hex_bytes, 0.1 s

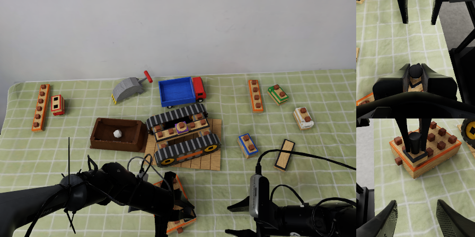R 92 641 125, -78 62 14, 19 1 98, 45. L -12 640 145, 67 74 -8, -12 1 -99, 16. Camera 711, -4 84 54, 100 5 0

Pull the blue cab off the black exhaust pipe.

8008008008008008008B17F28028158077EB807FFF
